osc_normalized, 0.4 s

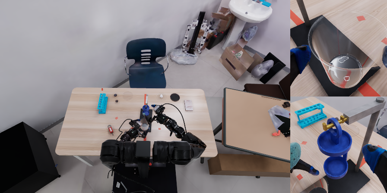R 350 -19 217, 65 73 -21, 75 -67 -1, 81. L 303 4 68, 69 -65 -31, -69 -72 -1, 90. Camera -184 9 1245, 53 -1 -85, 0 -100 1

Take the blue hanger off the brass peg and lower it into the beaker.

[0.057, 0.061, -0.024, 0.006, -0.014, -0.012, 0.13, -0.011, 0.011, 0.006, 0.002, 0.000, 0.010, -0.99]
